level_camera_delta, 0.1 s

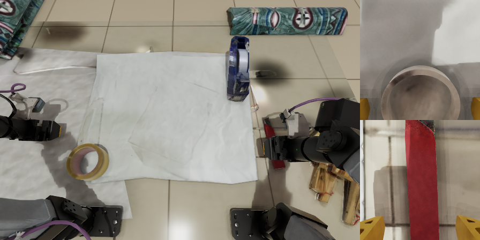R 297 507 128, -1 96 27, 100 1 2, 56. L -458 531 194, 2 96 27, 100 -1 -5, 80. Camera 546, -1 92 40, 100 1 0

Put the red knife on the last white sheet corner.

R501493507505499500499 L500500500500500500501
